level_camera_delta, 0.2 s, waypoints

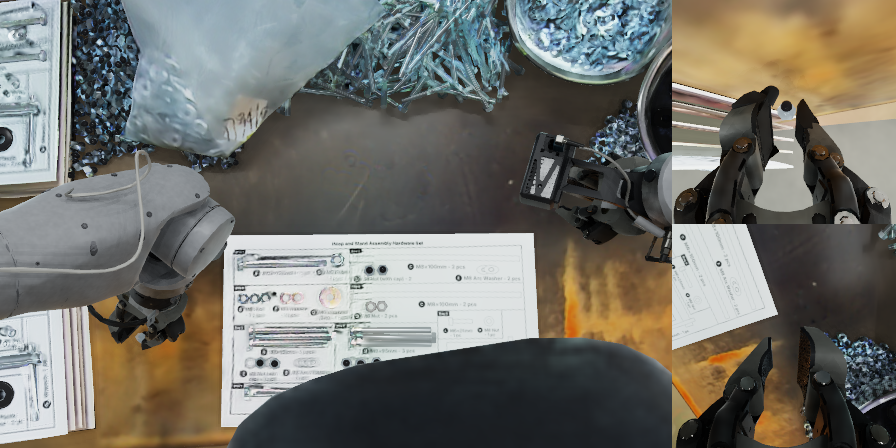R 256 905 189, -40 91 13, 31 0 95, 20. L -232 1013 47, -30 86 -41, 81 0 -59, 13. Camera 1047, 0 98 18, 100 0 0

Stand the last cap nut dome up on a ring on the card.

R500500500500500500499 L507495498508504494487
